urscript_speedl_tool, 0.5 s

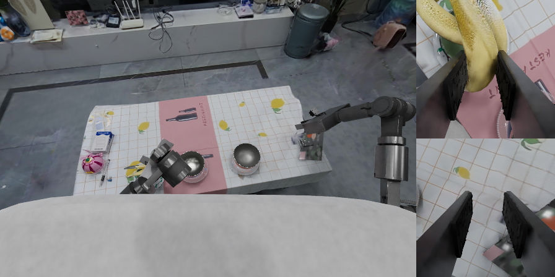R 408 718 493, -32 87 39, 85 7 53, 27. L -225 760 306, -31 92 23, 41 -8 91, 23. Base. Camera 883, 0 86 51, 100 0 0

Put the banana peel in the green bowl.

speedl(in_tool([0.000, 0.000, 0.000, 0.00, 0.00, 0.00]), a=5) # right
rq_move(180) # right
speedl(in_tool([-0.012, -0.002, 0.025, -0.01, 0.00, -0.01]), a=5) # left
rq_move(255) # left
set_base([0.000, 0.000, 0.000])
